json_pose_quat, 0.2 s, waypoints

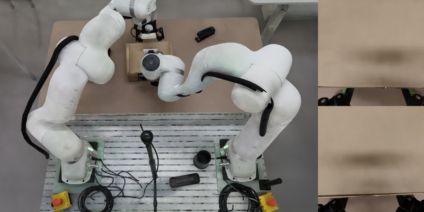R 350 20 35, 33 2 -94, 7 -100 0, 87. L 550 34 35, -33 -3 -94, -7 100 0, 88. Camera -289 -28 1174, 39 1 -92, -1 -100 -2
{"right": {"position": [0.350, 0.020, 0.035], "rotation": [0.005, -0.985, -0.034, -0.168], "gripper": 0.087}, "left": {"position": [0.550, 0.034, 0.035], "rotation": [0.169, 0.033, -0.985, 0.008], "gripper": 0.088}}

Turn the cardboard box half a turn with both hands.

{"right": {"position": [0.360, 0.030, 0.035], "rotation": [-0.007, -0.984, 0.029, -0.173], "gripper": 0.088}, "left": {"position": [0.562, 0.016, 0.039], "rotation": [0.172, -0.025, -0.985, -0.004], "gripper": 0.087}}
